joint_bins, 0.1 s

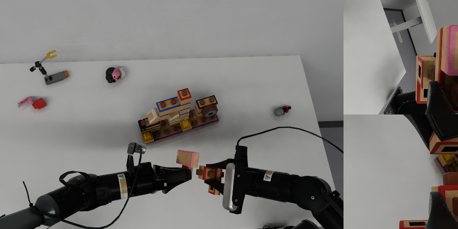R joints 25 48 -28 51 41 -92, 154 -104 200, 34 73 -59, 93 -17 32, 31. L joints -46 77 -29 50 -41 -99, 156 -37 211, 17 -96 -22, -36 -27 89, 31. Camera 5 1 853, 43 -3 -90, -6 -100 1

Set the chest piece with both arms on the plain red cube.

130 128 128 127 127 130 51 125 129 127 123 131 132 51
